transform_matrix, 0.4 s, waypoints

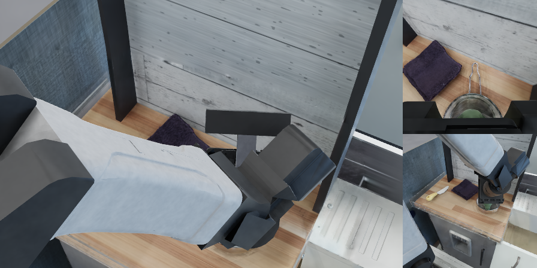R 318 -60 22, 60 35 -72, 47 -88 -4, 32. Camera 0 -193 621, 54 31 -78, 50 -87 0
matrix: 0.647 0.468 0.602 0.318 0.315 -0.883 0.348 -0.060 0.694 -0.035 -0.719 0.022; gripper: 0.032

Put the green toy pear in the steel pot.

matrix: 0.632 0.468 0.618 0.323 0.321 -0.883 0.341 -0.062 0.706 -0.017 -0.708 0.023; gripper: 0.021
